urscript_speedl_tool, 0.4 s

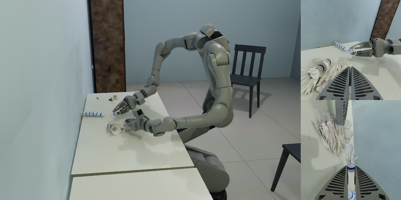R -234 764 1843, -70 28 -66, -33 -94 -4, 20. L -149 772 1719, -56 25 79, 77 -18 61, 2. Camera 816, 0 34 94, 100 0 0

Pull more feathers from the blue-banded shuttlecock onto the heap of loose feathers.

speedl(in_tool([0.000, -0.001, -0.002, -0.13, 0.00, 0.03]), a=5) # right
rq_move(255) # right
speedl(in_tool([-0.003, 0.000, 0.001, 0.01, 0.00, 0.01]), a=5) # left
rq_move(212) # left
